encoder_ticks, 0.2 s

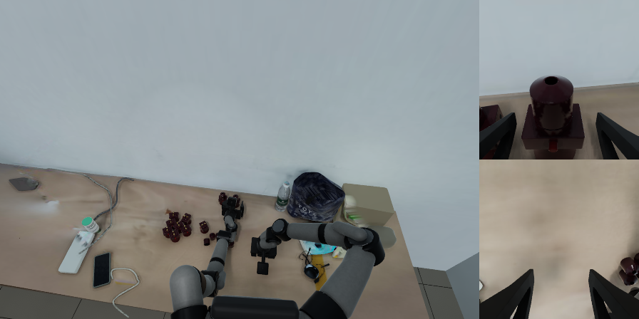R joints -89 38 -104 -109 -24 -17 -51, 305 -60 161, -1 -1 -100, 7 100 -1, 49. L joints -4 -10 -1 -60 -10 -11 -5, 641 72 44, 96 -21 -21, -22 -98 -1, 71. Camera -123 33 1240, 67 2 -74, 4 -100 1
1031,2480,865,808,1780,1851,1465,49,1997,1937,2033,1364,1935,1928,1986,71

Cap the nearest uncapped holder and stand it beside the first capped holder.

1031,2479,867,808,1782,1851,1464,50,2021,1951,2016,1311,1944,1956,1986,72
